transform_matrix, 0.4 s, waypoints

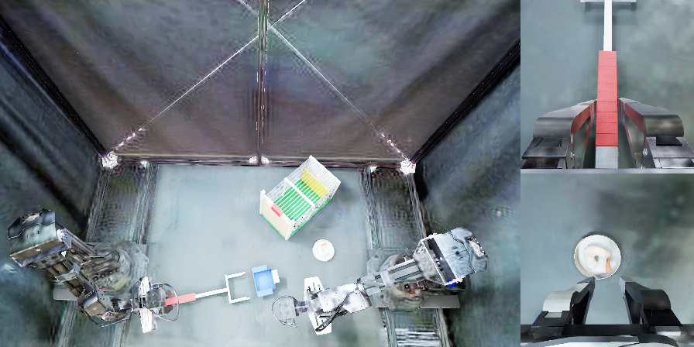R -99 -176 64, 0 2 -100, -99 -17 0, 31. L -86 262 36, 17 -69 -70, -97 -23 0, 20. Camera -175 7 1144, 44 -1 -90, 2 -100 2
right matrix: 0.170 -0.986 -0.002 -0.099 -0.985 -0.170 0.023 -0.176 -0.023 -0.002 -1.000 0.064; gripper: 0.031
left matrix: 0.160 -0.973 0.169 -0.086 -0.681 -0.233 -0.694 0.262 0.714 -0.005 -0.700 0.036; gripper: 0.020

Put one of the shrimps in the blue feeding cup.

right matrix: 0.175 -0.985 0.006 -0.097 -0.985 -0.175 0.006 -0.183 -0.005 -0.006 -1.000 0.060; gripper: 0.030
left matrix: 0.161 -0.972 0.169 -0.086 -0.681 -0.233 -0.694 0.262 0.715 -0.003 -0.700 0.036; gripper: 0.000
